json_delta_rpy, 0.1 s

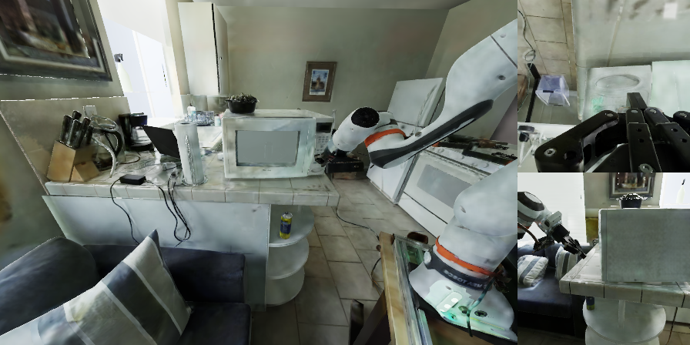R 438 -223 427, 36 -61 -71, 85 53 -3, 0. Camera 323 584 727, 45 -79 -42, -87 -50 1

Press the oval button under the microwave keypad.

{"arm": {"position": {"x": 0.9, "y": -4.3, "z": -7.0}, "rotation": {"roll": -0.4, "pitch": -0.3, "yaw": -0.1}}}
